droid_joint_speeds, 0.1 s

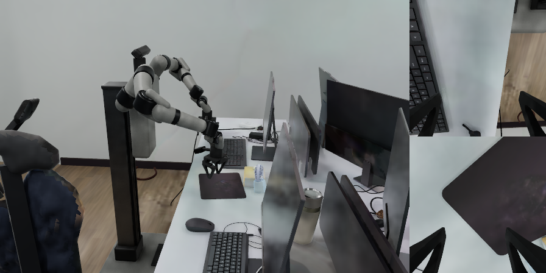R joints -52 67 -62 -99 -30 -37 -66, 378 -269 101, -9 0 -100, 49 87 -4, 67. L joints -53 73 -76 -140 -6 58 -57, 297 189 129, -2 1 -100, -100 -2 2, 89. Camera 496 -1749 822, -10 93 -34, 99 11 0

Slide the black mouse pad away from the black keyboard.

[0.20, -0.69, 0.69, 1.05, -1.00, -1.71, 0.35, 0.34, 0.00, 0.00, 0.00, 0.00, 0.00, 0.00, 0.00, 0.01]
